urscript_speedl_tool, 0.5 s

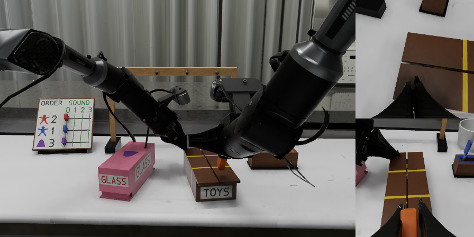R 87 195 565, -9 43 90, 100 1 10, 12. L 19 261 756, 67 72 19, 26 1 -96, 0. Camera 323, 0 25 97, 100 0 0

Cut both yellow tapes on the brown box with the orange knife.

speedl(in_tool([0.002, 0.003, -0.015, 0.00, 0.01, 0.00]), a=5) # right
rq_move(255) # right
speedl(in_tool([0.000, 0.000, 0.000, 0.00, 0.00, 0.00]), a=5) # left
rq_move(255) # left
